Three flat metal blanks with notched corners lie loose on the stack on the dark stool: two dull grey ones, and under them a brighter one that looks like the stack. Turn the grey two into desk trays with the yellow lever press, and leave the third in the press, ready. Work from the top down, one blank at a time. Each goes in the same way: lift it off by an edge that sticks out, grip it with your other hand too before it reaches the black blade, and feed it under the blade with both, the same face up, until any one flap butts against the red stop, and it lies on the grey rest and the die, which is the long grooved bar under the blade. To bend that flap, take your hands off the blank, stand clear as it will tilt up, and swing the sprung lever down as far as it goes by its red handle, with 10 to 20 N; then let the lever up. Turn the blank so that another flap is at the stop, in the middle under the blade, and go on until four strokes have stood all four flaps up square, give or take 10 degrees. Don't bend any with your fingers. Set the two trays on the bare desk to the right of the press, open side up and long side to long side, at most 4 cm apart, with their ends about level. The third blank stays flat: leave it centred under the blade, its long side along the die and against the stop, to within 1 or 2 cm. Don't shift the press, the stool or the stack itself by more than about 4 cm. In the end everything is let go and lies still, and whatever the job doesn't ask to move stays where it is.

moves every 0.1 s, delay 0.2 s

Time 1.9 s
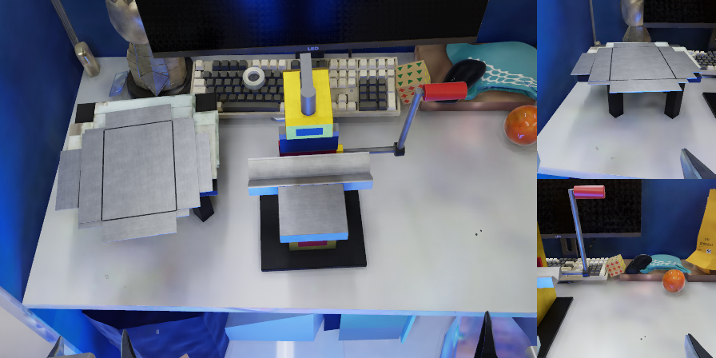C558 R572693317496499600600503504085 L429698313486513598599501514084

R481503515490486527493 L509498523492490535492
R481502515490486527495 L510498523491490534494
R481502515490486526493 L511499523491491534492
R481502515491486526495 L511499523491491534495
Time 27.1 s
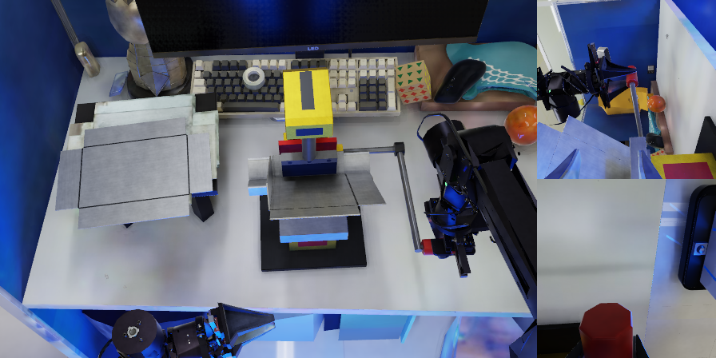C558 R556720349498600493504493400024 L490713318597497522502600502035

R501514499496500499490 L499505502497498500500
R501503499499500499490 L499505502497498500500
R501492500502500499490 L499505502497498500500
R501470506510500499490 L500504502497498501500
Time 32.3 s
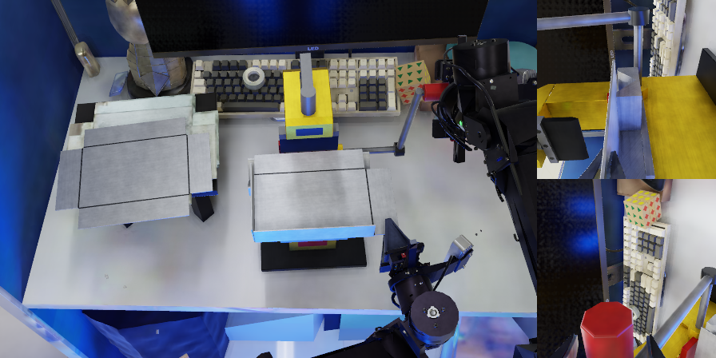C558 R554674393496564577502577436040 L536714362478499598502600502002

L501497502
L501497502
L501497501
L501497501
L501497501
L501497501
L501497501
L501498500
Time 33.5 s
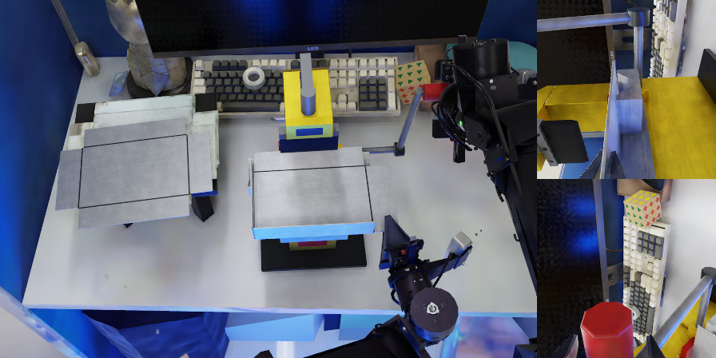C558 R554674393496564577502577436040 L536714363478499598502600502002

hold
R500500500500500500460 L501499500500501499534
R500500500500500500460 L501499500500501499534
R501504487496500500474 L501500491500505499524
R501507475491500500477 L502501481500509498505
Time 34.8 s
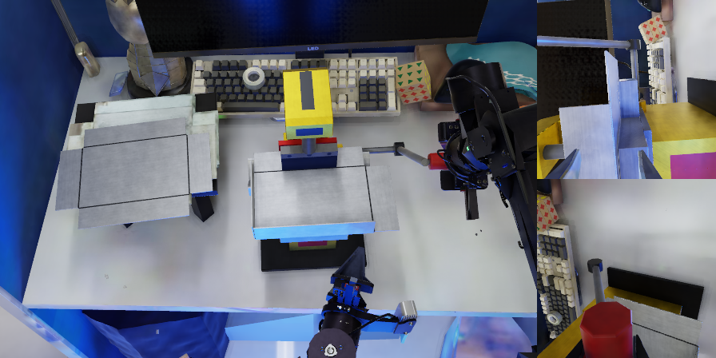C558 R555686369497589545503545411024 L521714346534500594499600500035

R501574453465500499490 L448496495500534498500
R501572464468500499490 L449497497500535499500
R500563477474500499490 L450499498499536500500
R500554486479500499490 L450501497498537501500
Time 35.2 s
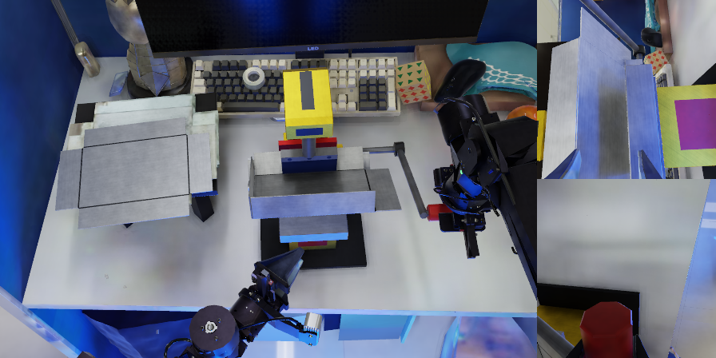C558 R556704354498599514504515401024 L499711345568498573501600501035

R500540493487500499490 L457502507497535501524
R500529496492500499490 L464504517496533502524
R501516498496500499490 L478507517495523502525
R501515499496500499490 L488508512494515501513
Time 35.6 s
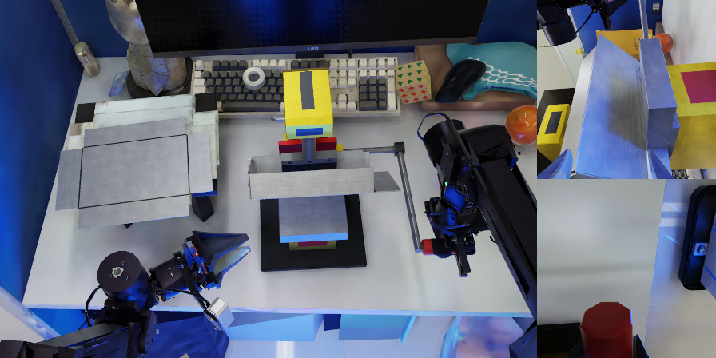C558 R556720350499600493504493400024 L481708347591496542502600504045

R501515499496500499490 L497509505494507500507
R501515498496500499490 L499509502495502500500
R500504499499500499490 L500508500496500500500
R500493500501500500490 L500507501496499500500
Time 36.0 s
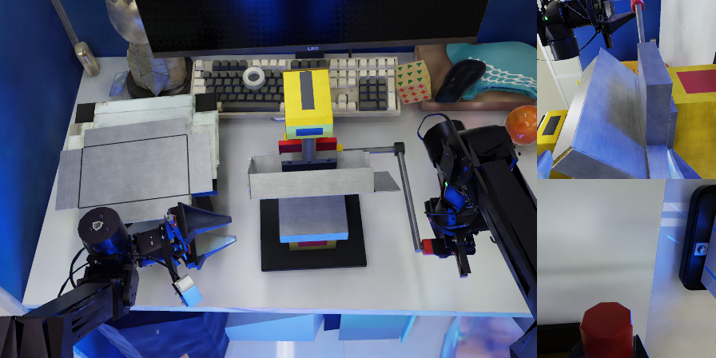C558 R556720350499600494504494400024 L474707353598498520502600502070

R501470506510500500490 L500507501496499500500
R501448512518500500490 L499508501495499500500
R501435524524500500490 L499506501496499500500
R501437531524500500490 L500504501
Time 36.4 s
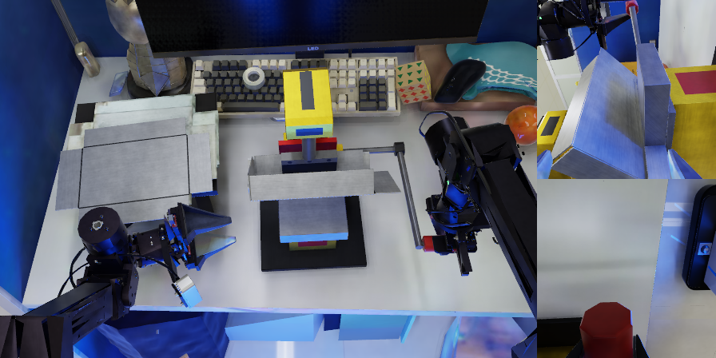C558 R556714351498600500504500400024 L474708353598498520502600501070

R500448537524500500490 L500502501
R500455539525500500490
R500462545526500500490 L508501505
R500464551528500500490 L517500508
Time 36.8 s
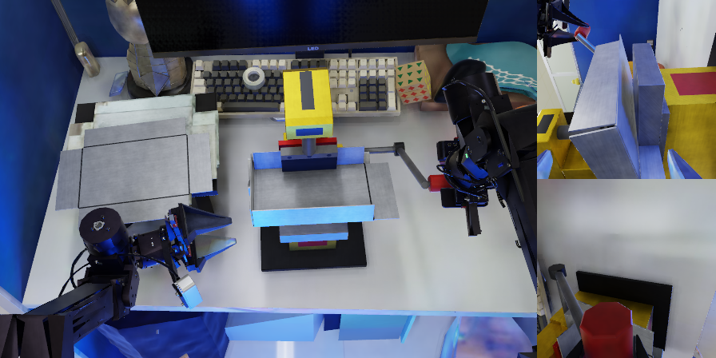C558 R555689365497593537503537407024 L474709353598499520502600499070

R499470553527500500490 L527499512500500499491
R499476552526501500490 L531497515501500499491
R500486537517501500518 L524497513501499500493
R501492525510501500518 L516496509
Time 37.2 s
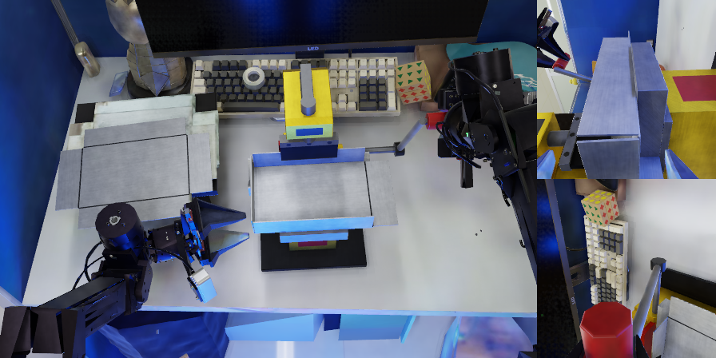C558 R555677384496573568503568427024 L481710356598499520502600497065

R501497512504500499515 L508498504
R500500505 L503499502
hold
hold
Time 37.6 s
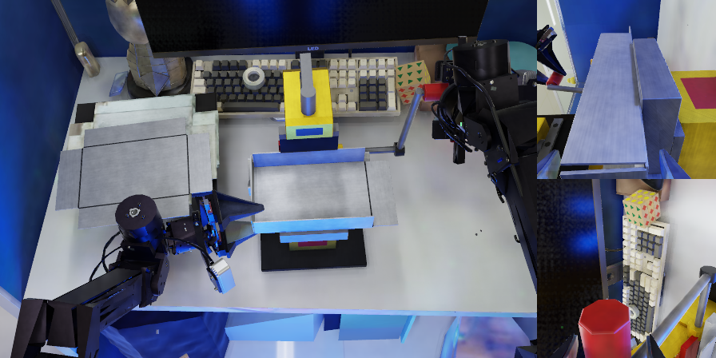C558 R554674393496564577502577436040 L486709359598499521502600497060

hold
hold
hold
hold
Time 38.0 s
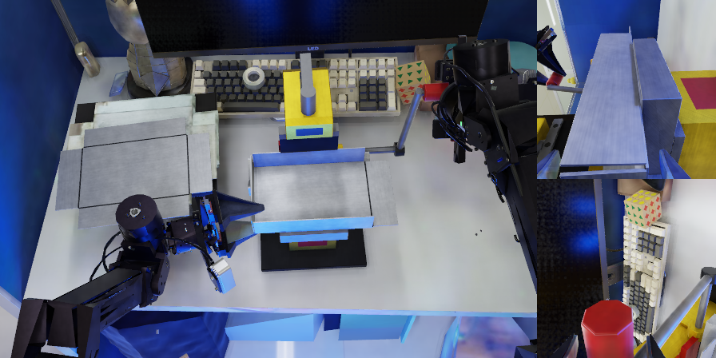C558 R554674393496564577503577436040 L486709359598499521502600497060

hold
hold
L500500500500500500460
L500500500500500500460
L501498494500499500460
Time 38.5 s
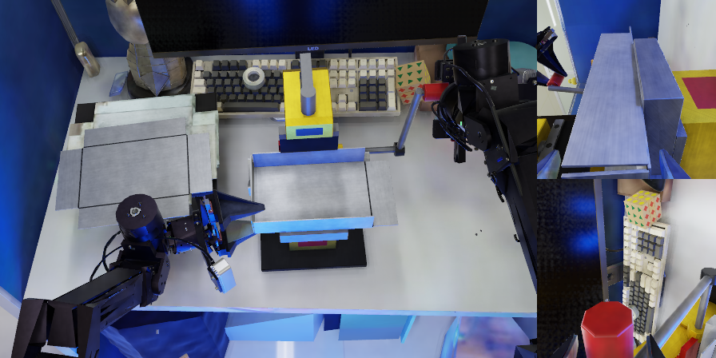C558 R554674393496564577503577436040 L486709359598499521502600498060

L501495487500497500461
L504495474500491499461
L507496464500486499461
L512494460501479499490
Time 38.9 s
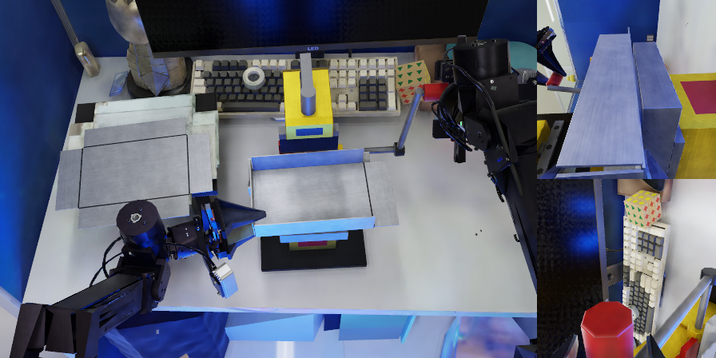C558 R554674393496564577503577436040 L487709358597499523501600498040

L515494461501473498490
L517494466501470498490
L516493470501468498490
L514492478501467497490
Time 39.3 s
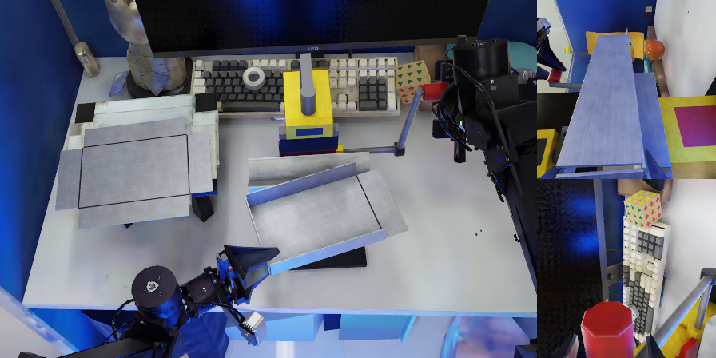C558 R554674393496564577503577436040 L493709340587501550501600498040

L513492485501466497490
L511492494501465497490
L509492500501464497490
L510491503502465497490
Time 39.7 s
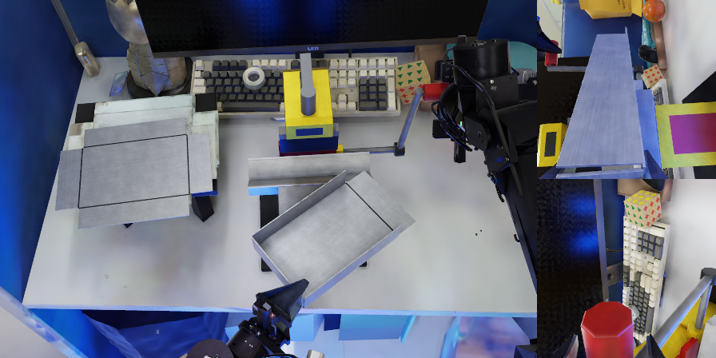C558 R554674393496564577503577436040 L504709330564502577500600498040

L510490503502465497490
L512490503502467496490
L513489504502468496490
L512491510502470496490
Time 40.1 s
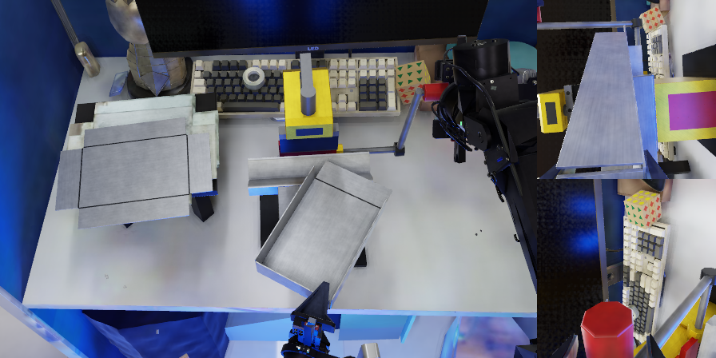C558 R554674393496564577503577436040 L511710331527501596499600499040

L512493514501472497490
L509497520501478498490
L507498522501483498490
L503498520501491498490
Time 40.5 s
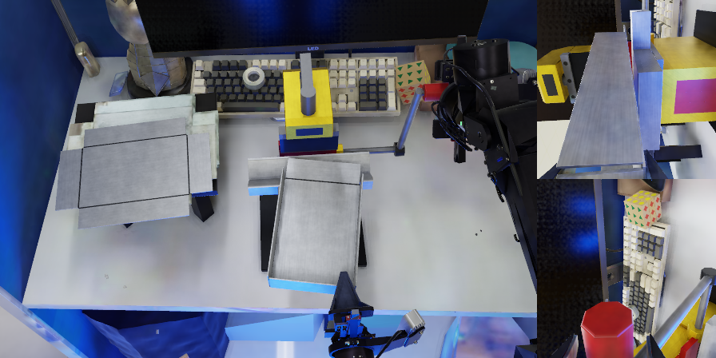C558 R554674393496564577503577436040 L517709335493499600501600501040

L499497518501496498490
L498496513
L501497509
L503497505501502498490
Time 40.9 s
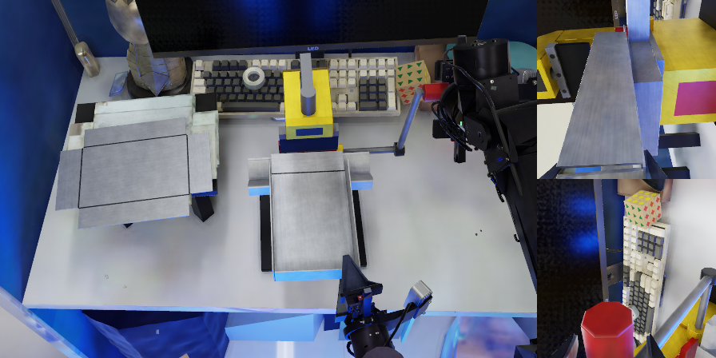C558 R554674393496564577503577436040 L518710343477499597500600501040

L503496503501503498490
L503496502
L503496502
L503496502
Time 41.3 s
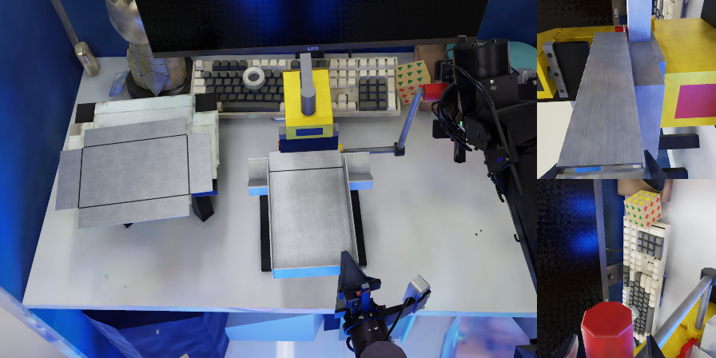C558 R554674393496564577503577436040 L518710344477499597501600501040

L503496502
L502497502
L501497501
L501497501
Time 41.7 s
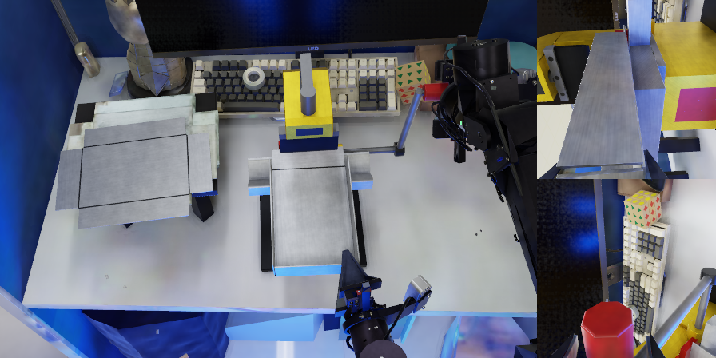C558 R554674393496564577503577436040 L518710344478499598501600501040

L501497501
L501498501
L501498500
L501498500
L501498500
L501498501
L501498500
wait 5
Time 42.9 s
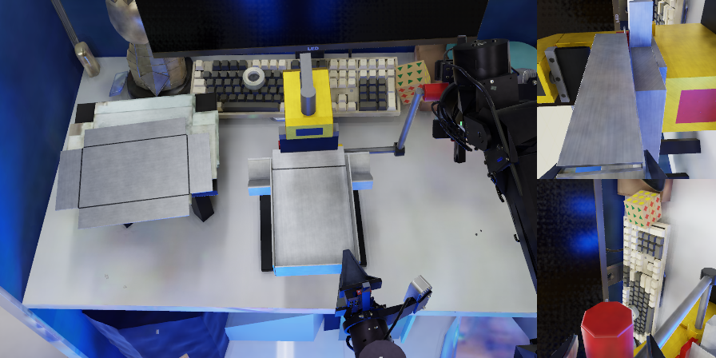C558 R554674393496564577503577436040 L518710344479499598501600501040

R500500500500500500460 L500500500500499500526
R500500500500500500460 L500500501500499500526
R500504487495500500474 L501501492500504501522
R500507475491500500477 L499507482499507503500
R501520453479500500477 L499507467499514502500
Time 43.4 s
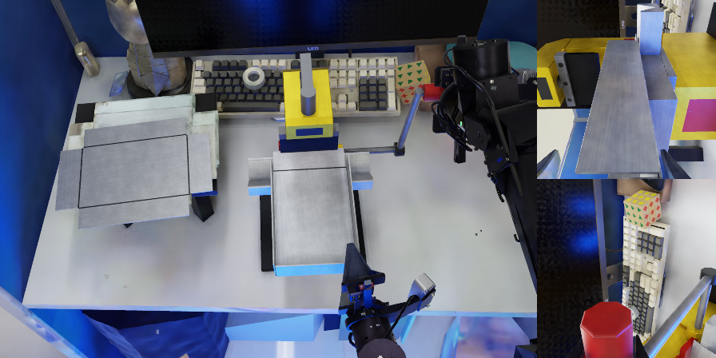C558 R554674393496564577503577436024 L520708345481498598504600503060

R502529438469501500477 L498505458499518501500
R502539434465501500490 L476504468499508500500
R502545436465500499490 L455505483499497500500
R501549443467500499490 L440507499499491501500
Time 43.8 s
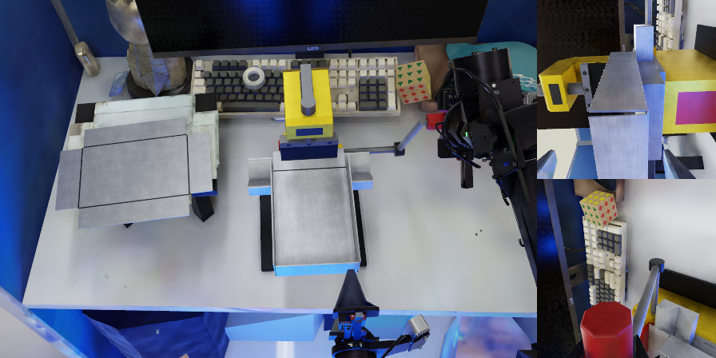C558 R555679379497579561503561421024 L519708332501498600502600502065

R501552447467500500490 L437508506499491501500
R501557452469500500490 L439509512499493501500
R500571444463500499490 L443510515499496501500
R500577449463500499490 L445510517499497501494
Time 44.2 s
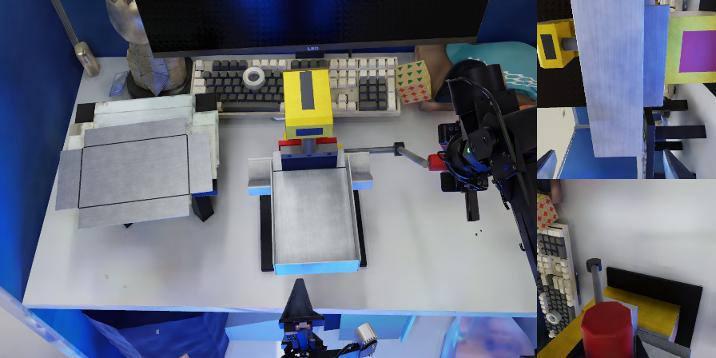C558 R555686369497589545504545411024 L501708331497498600503600502065

R501575462467500499490 L445511517499497501494
R500564476473500499490 L445511517499497501494
R500554486479500499490 L445511517499497501500
R500539493487500499490 L446511517
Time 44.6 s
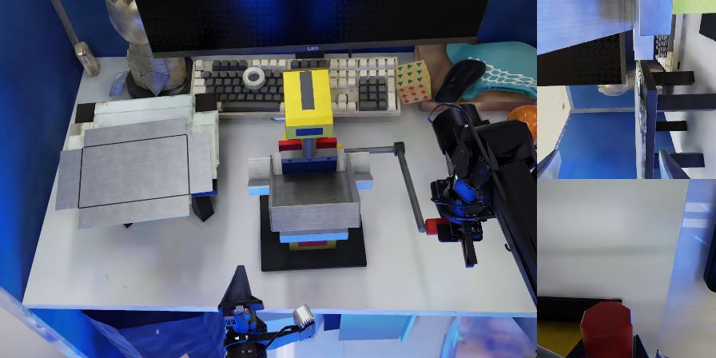C558 R556710352498600506504506400024 L477709338493497600503600503059

R500529497493500499490 L446511516
R500500500500500500490 L500500500500500500500
R500500500 L500500500
R500502499 L495504501
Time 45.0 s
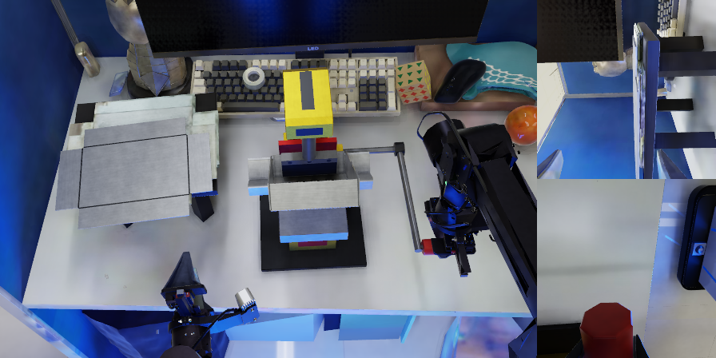C558 R556720350499600493504493400024 L459710344492496600503600504057

R500503499 L481510503497494502500
R500503499 L496508499498498501500
R500502499 L496508499498498501500
R500502500 L496508499497497501500
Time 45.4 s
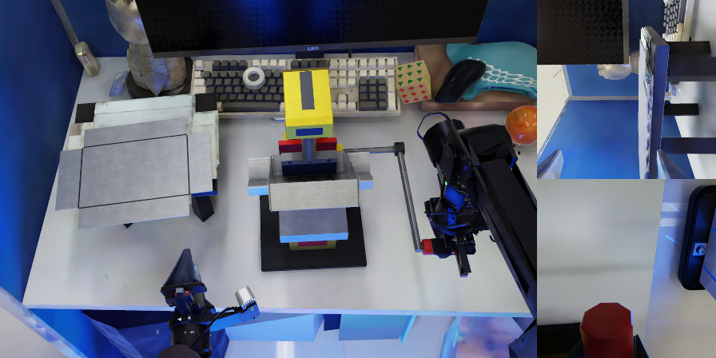C558 R556720350499600493504493400024 L459709344493495600504600505057

R500502500 L496509499497497502500
R500502499 L496509499497497501500
R500502499 L498506499
L499503500
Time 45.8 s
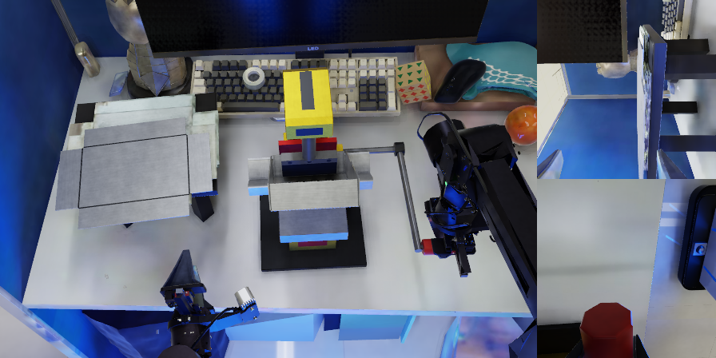C558 R556720350499600493504493400024 L459710344492496600503600504057

L499502500
hold
hold
hold
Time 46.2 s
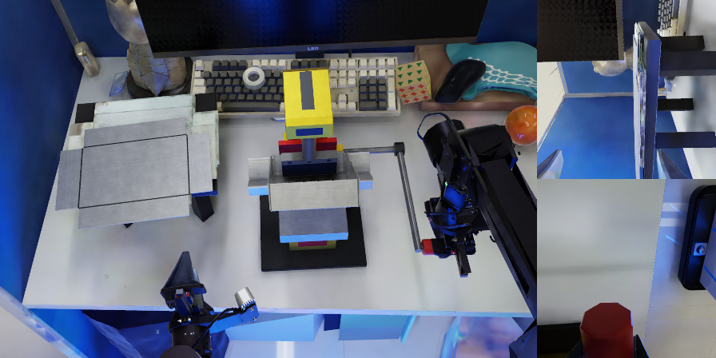C558 R556720350499600493504493400024 L458711344491497600503600503057

hold
R500506499497500499490 L473505508499499501495
R500511499495500499490 L446510517499499502495
R501514499496500499490 L441508521500499501494
R501516499 L454502521
R501516499 L473500526501503500500
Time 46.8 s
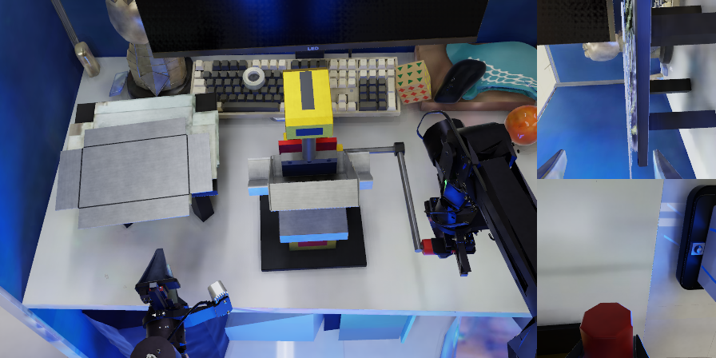C558 R556720349499600492504492400024 L447713347488499599501600501053

R501515499497500499490 L485500531501503500500
R501515499496500499490 L496502532501503500494
R501515499496500499490 L498503531500502500494
R501504499499500499490 L500501527501501500488
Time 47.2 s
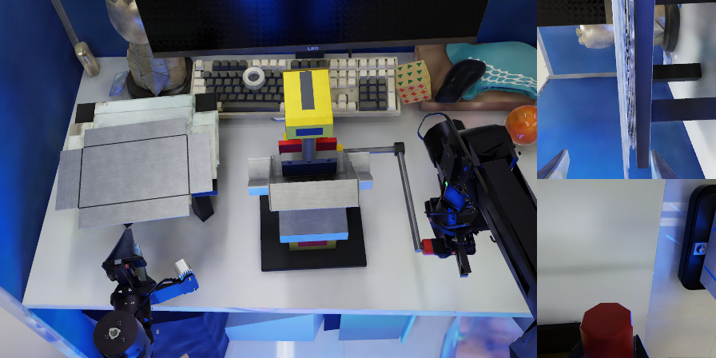C558 R556720350498600493504493400024 L433715358488498599501600502048

R501494500501500499490 L500501523500501500491
R501471507510500499490 L499501515500501500492
R501448513518501499490 L500500510
R501433525525501499490 L501500505
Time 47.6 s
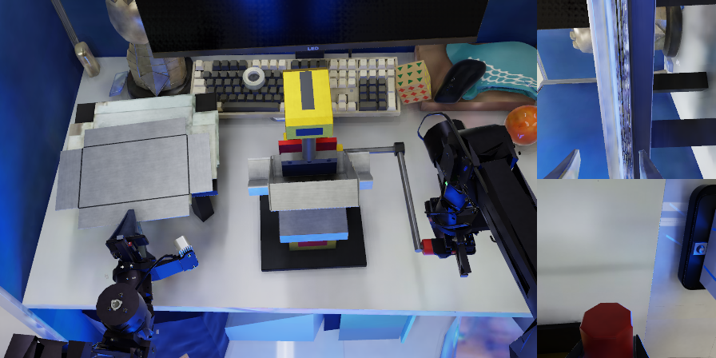C558 R556719350498600494504494400024 L432716367488498599502600502035

R501431533527501500490 L501499503
R501442541528501500490 L501499501
R501450545528501500490 L501499501
R500458550529501500490 L501499501
